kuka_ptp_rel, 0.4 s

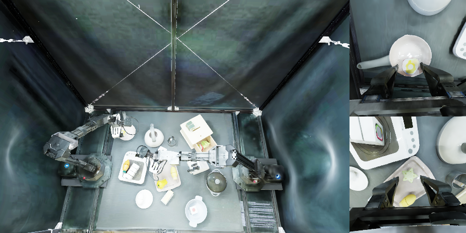R joints -4 37 -22 -3 62 20, 44 90 50, 6 20 -98, 92 -38 -2, 60. L joints 68 -4 45 -17 43 72, 250 328 39, 3 -23 -97, -99 -13 0, 61. Camera -219 -10 1237, 44 0 -90, 2 -100 1

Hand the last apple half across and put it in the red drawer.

R: PTP_REL {A1 -0.07, A2 1.06, A3 -0.32, A4 -0.12, A5 -0.85, A6 0.35}
R: GRIP(61.1)
L: PTP_REL {A1 -0.26, A2 1.12, A3 -0.51, A4 -0.16, A5 -0.62, A6 -0.01}
